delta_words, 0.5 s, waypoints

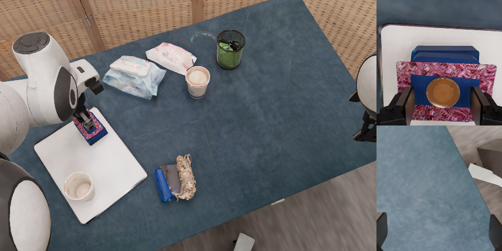R 351 565 293, 0 100 0, -15 0 -99, 85. L -299 781 399, 0 100 0, 67 0 -74, 46. Camera 871, 0 90 44, 100 0 0

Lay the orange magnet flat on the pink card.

R right 0 tipaway 0 L right 1 up 49 near 5 tipaway 0 open 4
